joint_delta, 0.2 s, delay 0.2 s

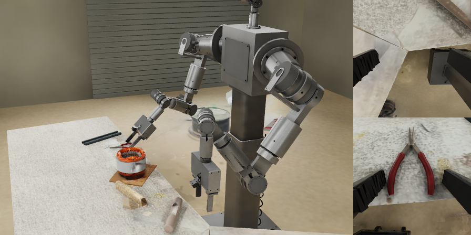R joints 105 -77 -103 -101 -11 76 27, 502 -285 16, 71 0 -71, 1 -100 0, 77. L joints 56 74 -87 -107 -14 141 -21, 413 527 108, 1 -2 -100, -1 -100 2, 96. Camera 937 1679 897, -32 -88 -34, -94 34 0

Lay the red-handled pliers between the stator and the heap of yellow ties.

R501499501498500503499484
